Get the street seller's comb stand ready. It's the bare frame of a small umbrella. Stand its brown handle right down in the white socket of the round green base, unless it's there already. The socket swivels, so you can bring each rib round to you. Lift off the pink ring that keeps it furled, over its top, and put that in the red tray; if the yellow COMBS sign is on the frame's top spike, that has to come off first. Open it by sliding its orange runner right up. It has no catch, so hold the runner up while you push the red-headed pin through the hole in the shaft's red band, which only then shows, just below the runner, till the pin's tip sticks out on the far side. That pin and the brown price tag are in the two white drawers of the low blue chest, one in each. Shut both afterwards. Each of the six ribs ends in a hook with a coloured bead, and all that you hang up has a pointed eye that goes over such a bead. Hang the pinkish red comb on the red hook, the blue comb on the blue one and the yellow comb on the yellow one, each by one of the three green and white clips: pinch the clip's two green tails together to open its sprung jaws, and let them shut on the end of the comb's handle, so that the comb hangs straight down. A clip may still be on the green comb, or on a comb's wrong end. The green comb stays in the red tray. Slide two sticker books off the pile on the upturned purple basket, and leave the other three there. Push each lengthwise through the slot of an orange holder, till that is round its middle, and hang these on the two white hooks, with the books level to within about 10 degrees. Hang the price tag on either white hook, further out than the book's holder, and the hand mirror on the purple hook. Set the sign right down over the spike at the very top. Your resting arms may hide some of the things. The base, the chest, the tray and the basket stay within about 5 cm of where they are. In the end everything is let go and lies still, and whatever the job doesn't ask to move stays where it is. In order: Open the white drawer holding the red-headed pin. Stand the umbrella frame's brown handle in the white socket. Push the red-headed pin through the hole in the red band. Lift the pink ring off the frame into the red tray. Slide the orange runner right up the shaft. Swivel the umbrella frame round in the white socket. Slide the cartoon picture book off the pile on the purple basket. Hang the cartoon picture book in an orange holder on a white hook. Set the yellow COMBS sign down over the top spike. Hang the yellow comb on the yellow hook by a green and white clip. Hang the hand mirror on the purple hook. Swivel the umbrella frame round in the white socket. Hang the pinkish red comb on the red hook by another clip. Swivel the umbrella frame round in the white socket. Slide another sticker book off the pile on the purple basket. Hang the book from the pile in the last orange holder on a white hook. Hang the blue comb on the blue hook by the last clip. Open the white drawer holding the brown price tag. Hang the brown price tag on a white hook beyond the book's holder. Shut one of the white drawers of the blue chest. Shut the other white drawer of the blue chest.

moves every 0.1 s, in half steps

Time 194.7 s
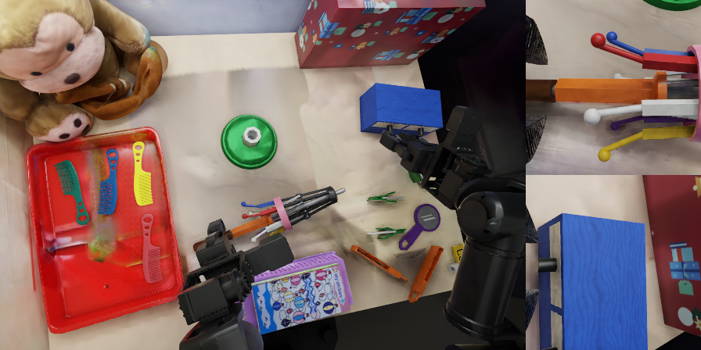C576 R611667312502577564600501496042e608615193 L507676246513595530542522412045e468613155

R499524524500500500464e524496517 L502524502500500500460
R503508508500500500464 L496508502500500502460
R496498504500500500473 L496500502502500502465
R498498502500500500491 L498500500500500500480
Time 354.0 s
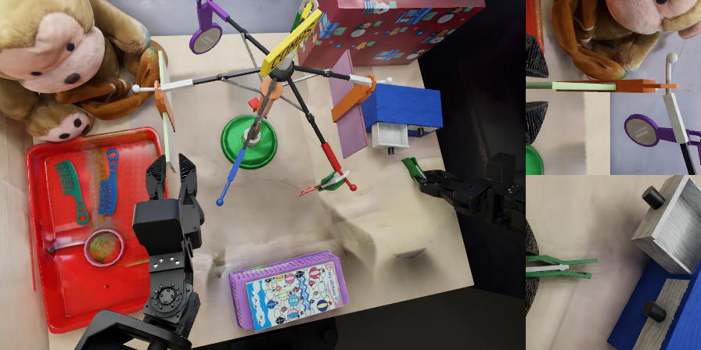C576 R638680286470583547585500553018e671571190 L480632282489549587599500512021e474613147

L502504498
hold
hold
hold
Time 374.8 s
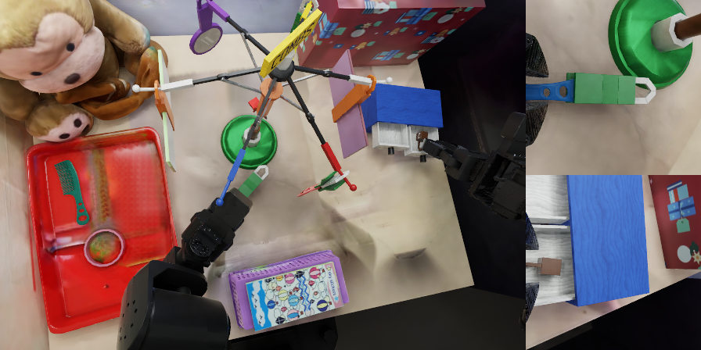C576 R634660305505579561600501491029e635608189 L510674263536583543577500437022e465612159

hold
R502520516498508502500 L495488493509498495490
R503538530496514504500 L492476485517496490490
R498538534496510504500 L480466467528492481490
R498528532 L473456459537490474490
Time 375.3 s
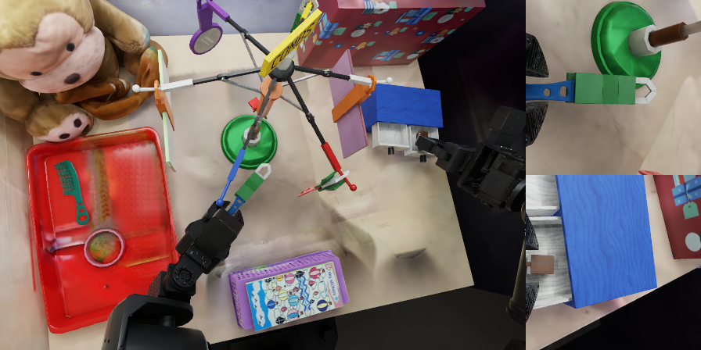C576 R635667309508581559599502484029e632609194 L510666261543569558579503438022e466609145

R500514520500502500470 L460458449537486474490
R499504508500500500470 L462458449537486474490
R500498504500500500479 L463460451537486474490
R500498502500500500483 L463464451537486474490
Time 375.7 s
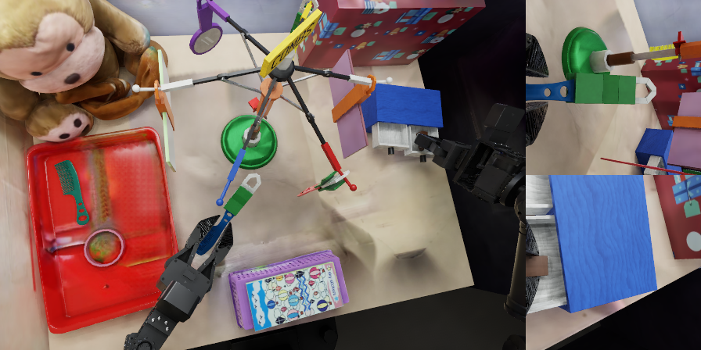C576 R635669311508581558599502484017e632609195 L504654254549538579584504446022e470600122

R502496502502500500483 L465464454537486474490
R502496502502500500483e510496499 L467466456537486474490
R500468500 L472464463537488474490e510502499
R500440498 L476462467539488474490e504514517
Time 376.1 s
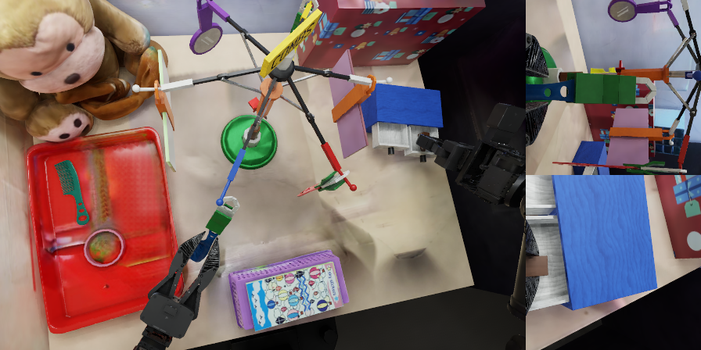C576 R635666310508581557599501484017e633608196 L498643246545503589589503455022e475598118

R499422506 L483462470539490474490
R501424506 L487462474539490472490
R500456504 L496468498529492479490
R499480508e520490502 L506476517520494484490e499528544
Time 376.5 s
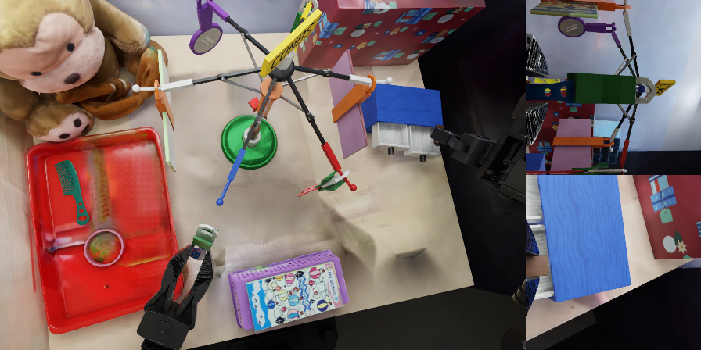C576 R635654311508580559599502484017e632608198 L495634243537474589592499461022e478604125

R498496502e527488497 L513480526511498491490e484518534
R502504496 L521496529
R498504498 L514498518
L507496507
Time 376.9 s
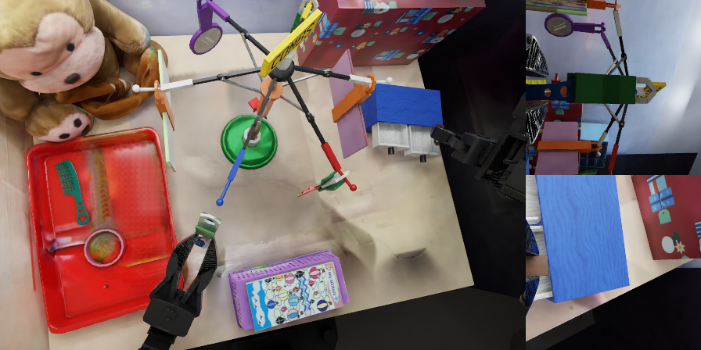C576 R635655310508580559599502484017e634607198 L496632248537471588592498461022e476606129

L504500498
L504500498
L504500498
L504502498
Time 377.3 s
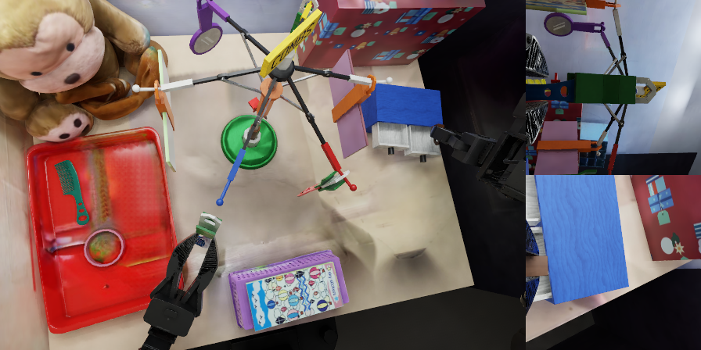C576 R635654311508580559599502484017e634607198 L497632248537470588592498461021e476606129

hold
hold
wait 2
R490488503507510511490 L505502513502498500490
R479476506515520524490 L509502523504496500490
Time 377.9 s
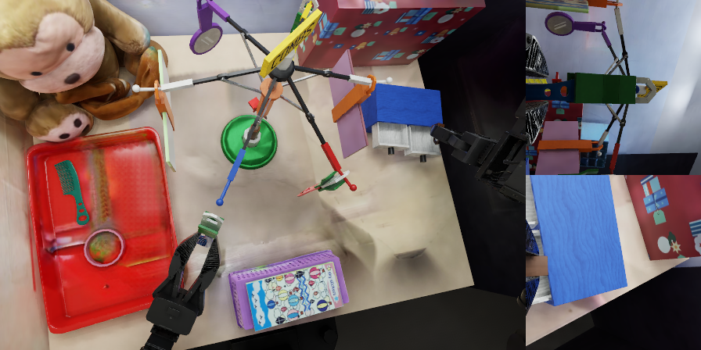C576 R633653311507579561598508480017e631609196 L498633249536470588592498462021e477607130

R463458508525534541490 L510500531
R457448507534544552490e421534438 L510500533e485510526
R451446506533546560490e417526436 L512500534e477508528
R452456500527542562490 L517502530
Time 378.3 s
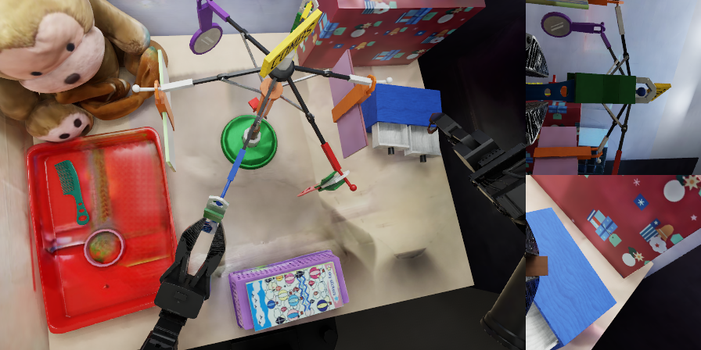C576 R624642313500564577577549459017e617614186 L500633255535469589593498463021e477609135

R447452506524536567490 L515510528
R445450506524532569490e483500442 L511516527
R449458502518528571490e509496441 L506510517500498500516e485506524
R434468496516520572490 L501502508500498500516e474500515
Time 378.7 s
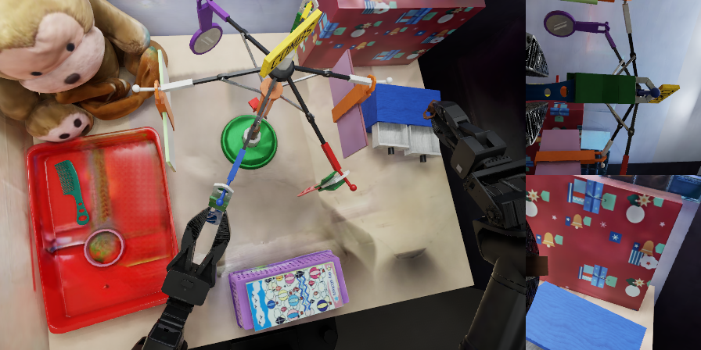C576 R614631315490547587531585457017e610615176 L501635259533469589593498464026e476611139

R436464501514520574490 L504502500500502502514
R434464500509522576490e500496466 L504502500500502500506
R431462502506524573490e503496476 L490500479
R426462499502524573490 L481500459
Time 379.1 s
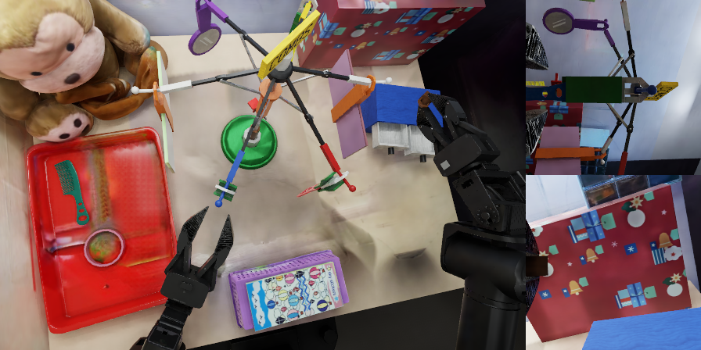C576 R603624316485535593473589463017e609615171 L501635257534469589593498463036e474610139

R423458501495524574490 L478504447e471482472
R425456503491526574490e488504519 L476502447e473482475
R423448507491526574490e492506537 L490504469
R417446506491524574490 L499504488
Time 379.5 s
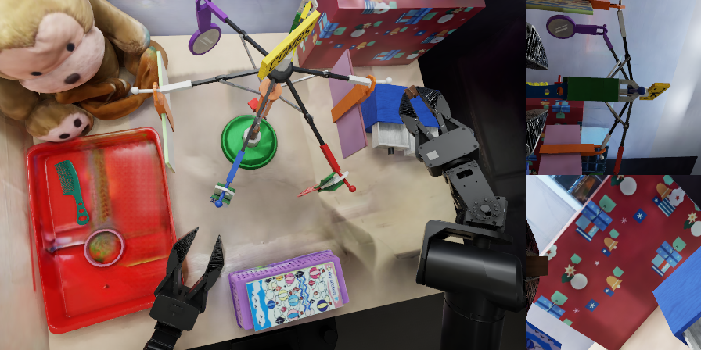C576 R590619316487535593425557468017e605615174 L497635249534469589593498463036e470607135

R435452507493518560490
R451458506495514544490e491504543
R481472506500508520490e503502527
R489478505504502504490
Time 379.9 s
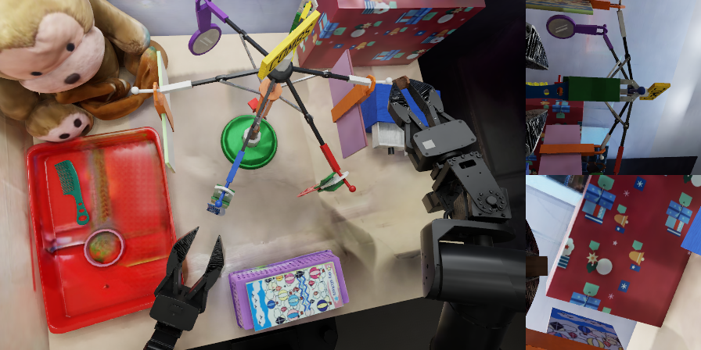C576 R582613317486535593410535473017e603616180 L497635249534469589593498463036e470607135

R502492502
R500492502
R502492502
R502492502
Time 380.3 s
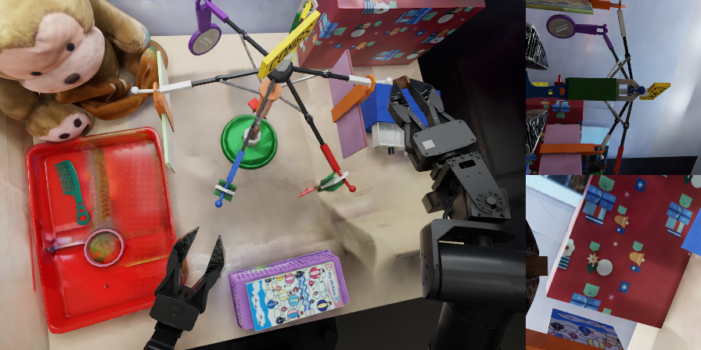C576 R582613317486535593410535473017e603616180 L497635249534469589593498463036e470607135

R502494502
R502496502
hold
hold
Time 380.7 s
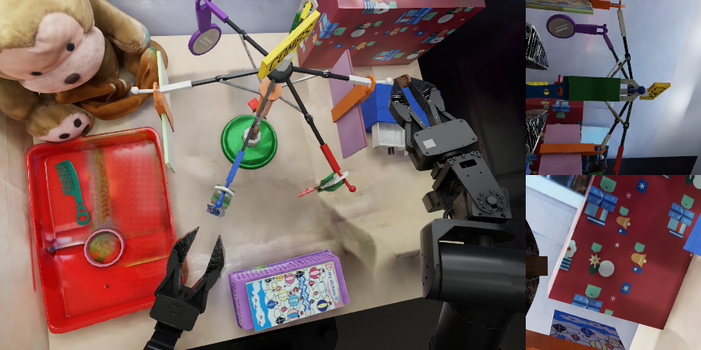C576 R582613317486534593410535474017e603616180 L497635249534469589593498463036e470607135

hold
hold
hold
hold
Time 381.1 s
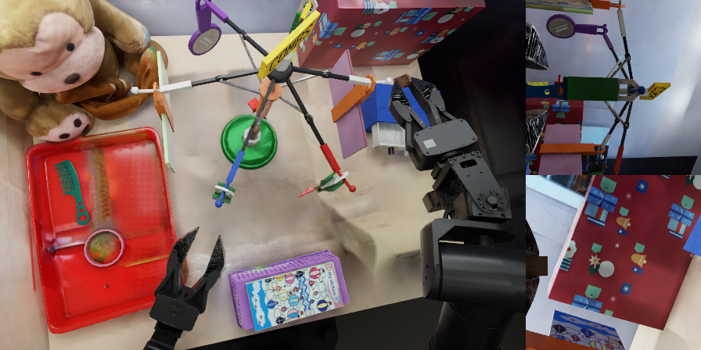C576 R582613317486534593410535474017e603616180 L497635249534469589593498463036e470607135

hold
hold
hold
hold
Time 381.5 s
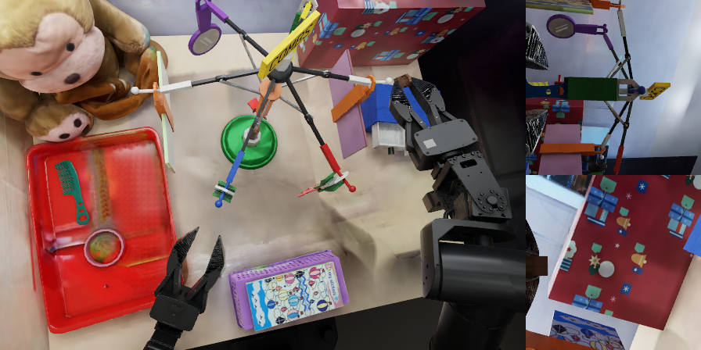C576 R582613317486534593410535474017e603616180 L497635249534469589593498463036e470607135

hold
hold
hold
hold
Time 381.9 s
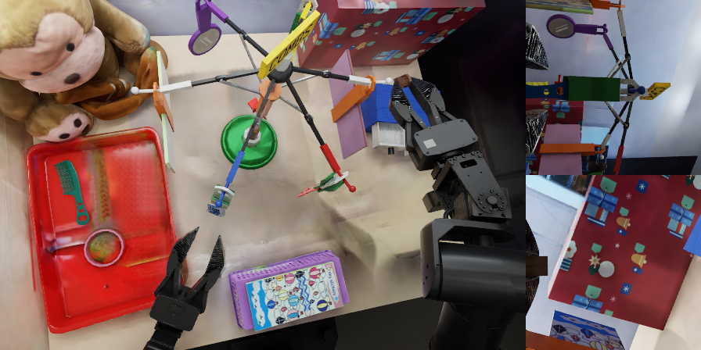C576 R582613317486534593410535474017e603616180 L497635249534469589593498463036e470607135

hold
hold
hold
hold
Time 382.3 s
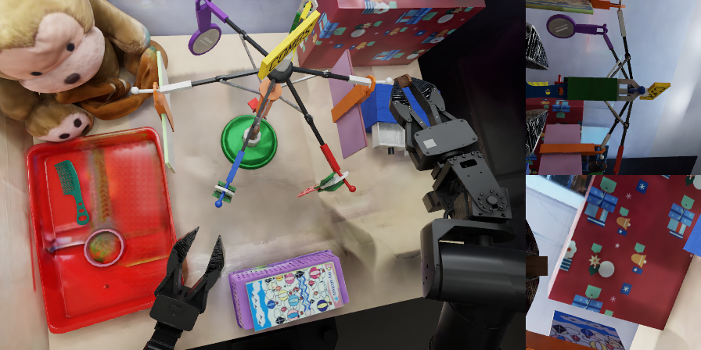C576 R582613317486534593410535474017e603616180 L497635249534469589593498463036e470607135

hold
hold
hold
hold
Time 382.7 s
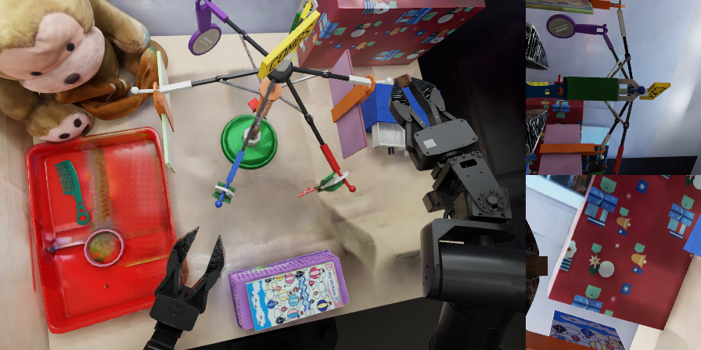C576 R582613317486534593410535474017e603616180 L497635249534469589593498463036e470607135

hold
hold
hold
hold
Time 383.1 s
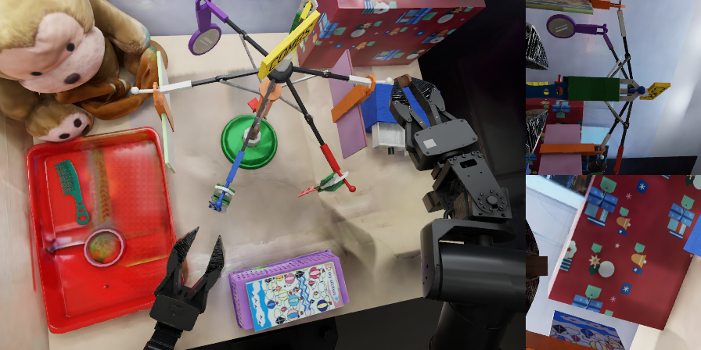C576 R582613317486534593410535474017e603616180 L497635249534469589593498463036e470607135

hold
hold
hold
hold
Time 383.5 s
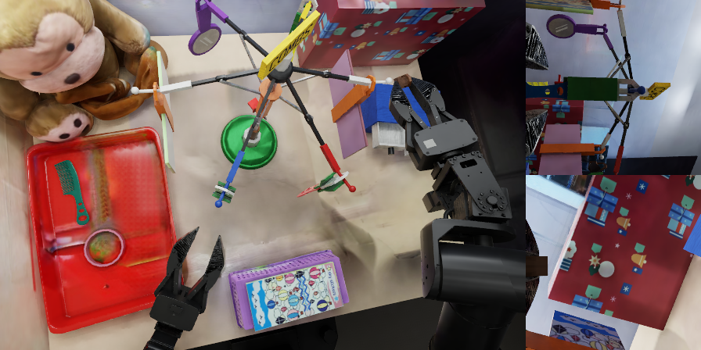C576 R582613317486534593410535474017e602616181 L497635249534469589593498463036e470607135

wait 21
R482500498
R466498498
R458500497e511500513
R464500496e520500514
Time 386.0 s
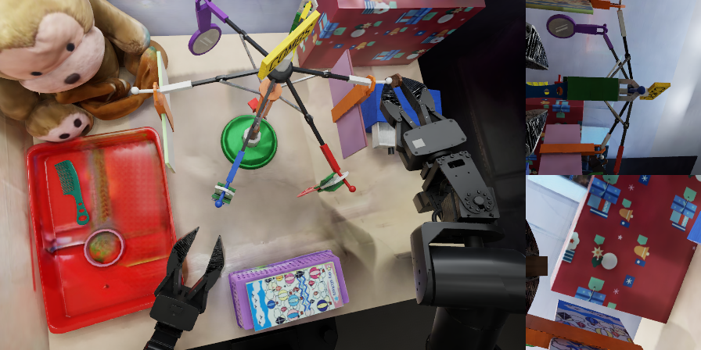C576 R577613317487534593410535475017e602616182 L497635249534469589593498463036e470607135

R468498496
R466498496
R476508497
R484516496e528500503
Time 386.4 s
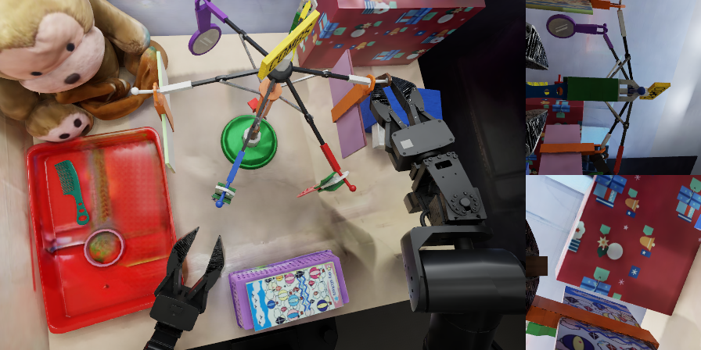C576 R572613316487534593410535475017e603616183 L497635249534469589593498463036e470607135

R492514497498498502514e532500506
R498506498498498500506
hold
hold
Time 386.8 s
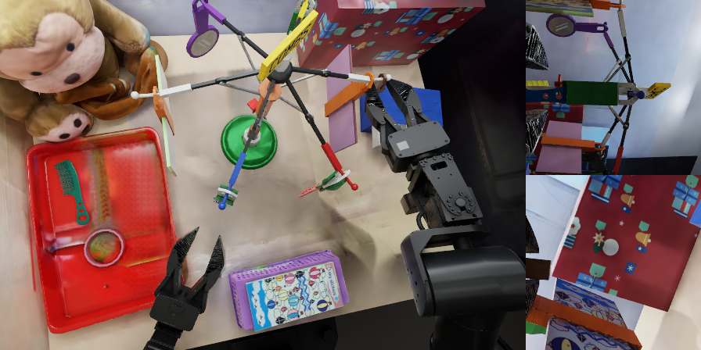C576 R572614316486534593410535474023e606616184 L497635249534469589593498463036e470607135

hold
hold
hold
hold
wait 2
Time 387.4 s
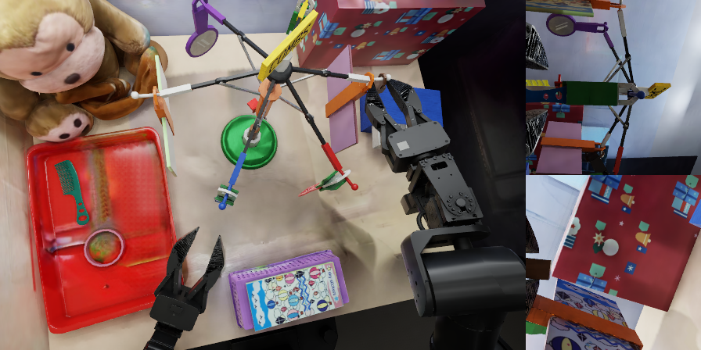C576 R572614316486535593410535474023e606616183 L497635249534469589593498463036e470607135

R503490476
R506482452
R521500444500502498507
R534520448499506494507e548492449
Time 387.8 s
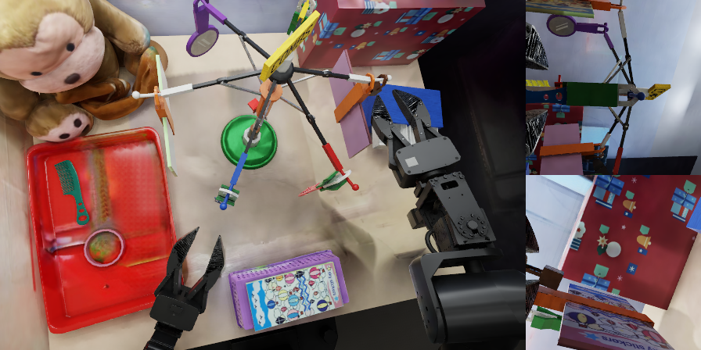C576 R574613308488534593410535475025e609615177 L497635249534469589593498463036e470607135

R563558457495512489505e553488444
R576576467495516487500
R589596466491520487500
R589598466491520487500
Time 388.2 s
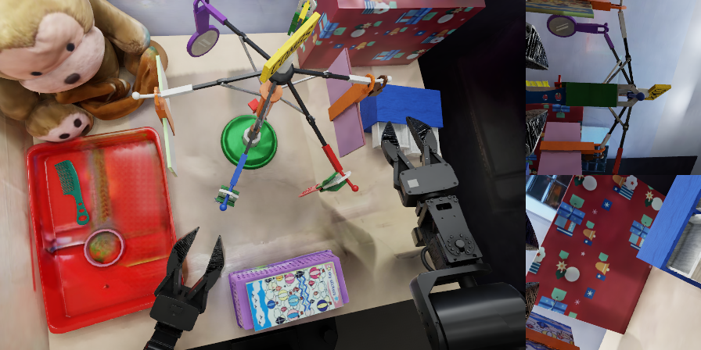C576 R589626302501536593411542484028e615613166 L497635249534469589593498463036e470607135

R589594466491520487500e526482451
R589596464491518487500e525482461
R588592468494518485500
R591596464491520487500
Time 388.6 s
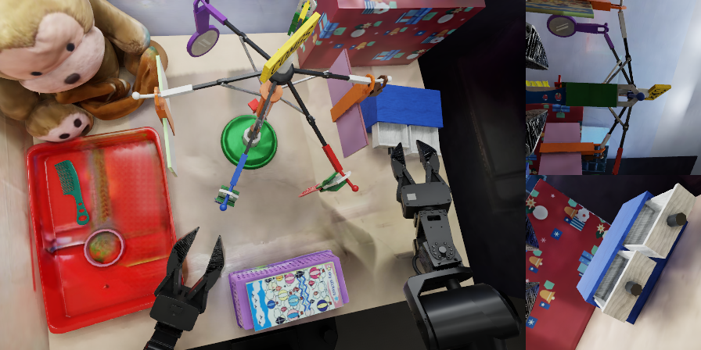C576 R606643296517539591414550495028e618610158 L497635249534469589593498463036e470607135

R587594464491520487500
R589592464491520487500
R569594480493514489500e508500503
R553594494495510493500e508506521
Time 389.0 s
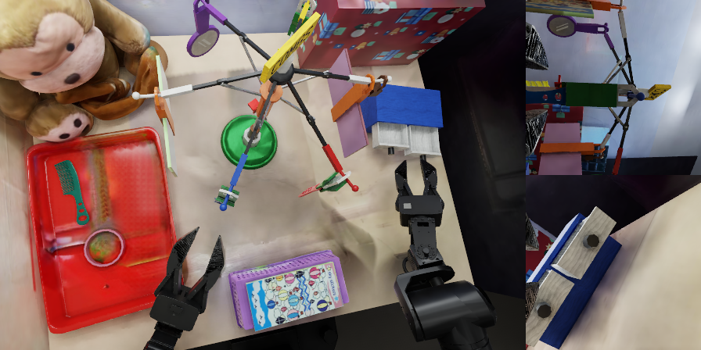C576 R620661291530541586417556502028e618609157 L497635249534469589593498463036e470607135

R531564532496506496500
R515538560
R504508583
R502502585
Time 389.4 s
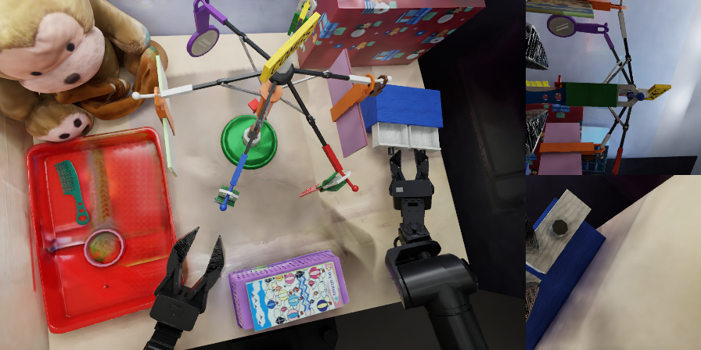C576 R623668303532542585418557503028e617613168 L497635249534469589593498463036e470607135

R503496581
R503496575
R502498555
R502498536
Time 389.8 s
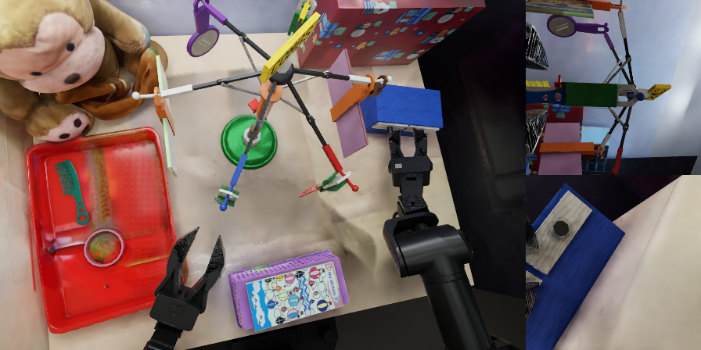C576 R624668315532541585418557503028e616615179 L497635249534469589593498463036e470607135

R500500516
R499500506
hold
hold
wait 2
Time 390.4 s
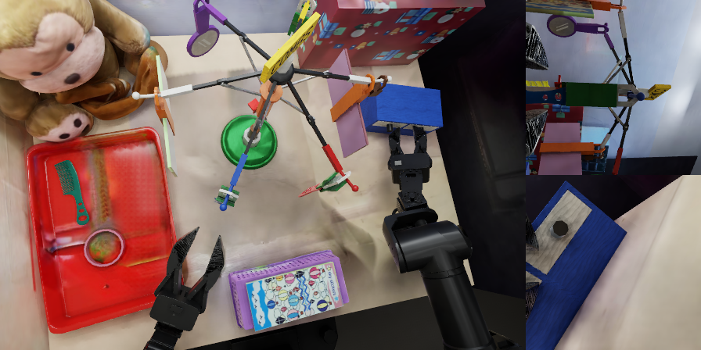C576 R624668316532541585418557503028e616615180 L497635249534469589593498463036e470607135

R500490484502500500531
R498484466502500500531
R499478436500500500524
R500472415498500500509
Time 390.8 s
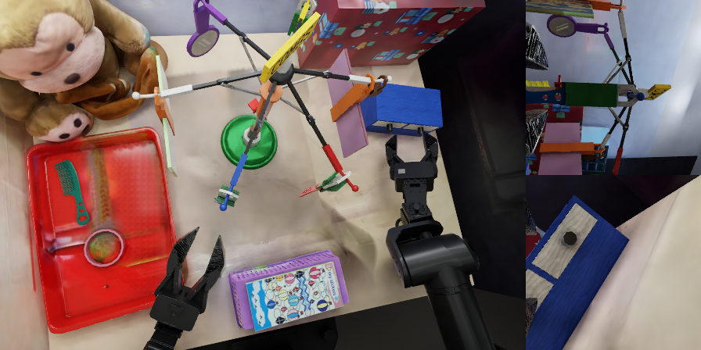C576 R623663309531540586418557503058e617614174 L497635249534469589593498463036e470607135

R499474423
R501482440
R502492466
R504500484
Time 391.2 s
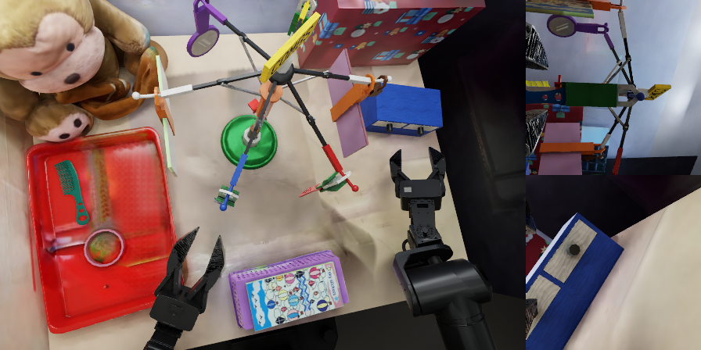C576 R622660300531541586418557503059e618612164 L497635249534469589593498463036e470607135

R505502494
R505502494
R505502494
R505502494
R502502496
hold
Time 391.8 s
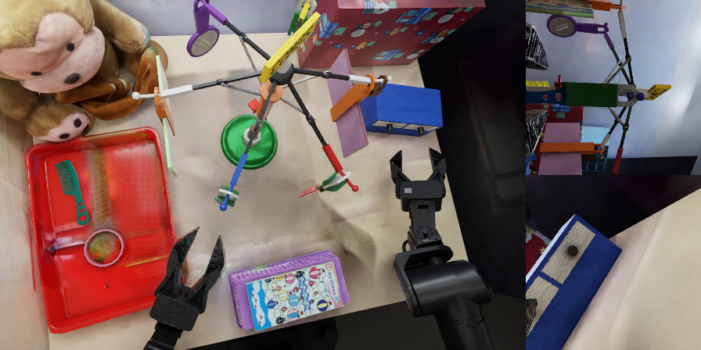C576 R623660299531541586418557503059e618612164 L497635249534469589593498463036e470607135

hold
hold
hold
hold
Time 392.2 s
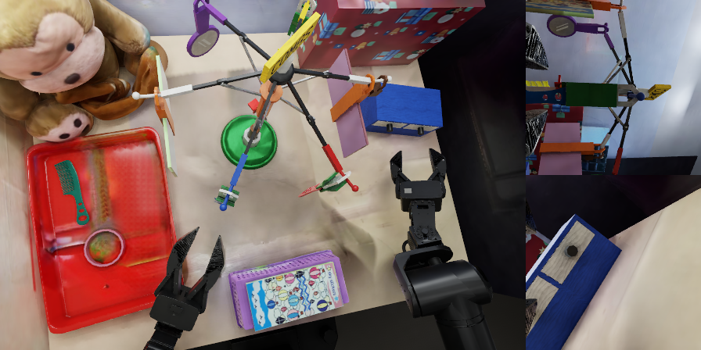C576 R623660299532541586418557503059e618612163 L497635249534469589593498463036e470607135

hold
hold
hold
hold
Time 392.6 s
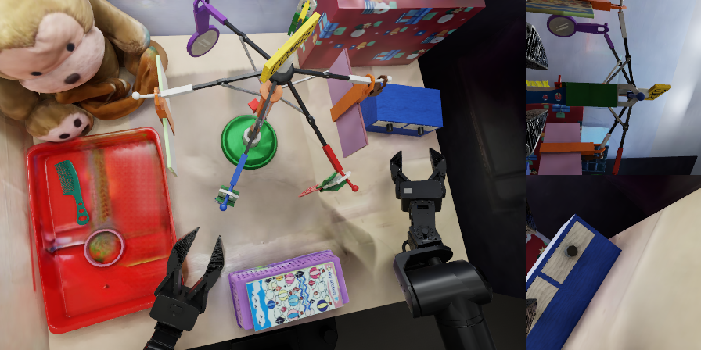C576 R623660299532541586418557503059e618612163 L497635249534469589593498463036e470607135

hold
hold
hold
hold
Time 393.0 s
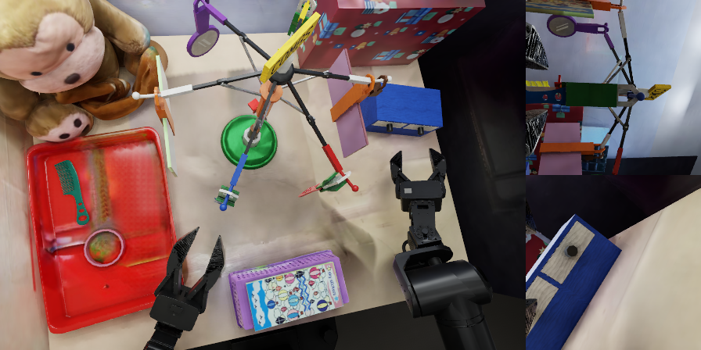C576 R623660299532541586418557503059e618612163 L497635249534469589593498463036e470607135

done
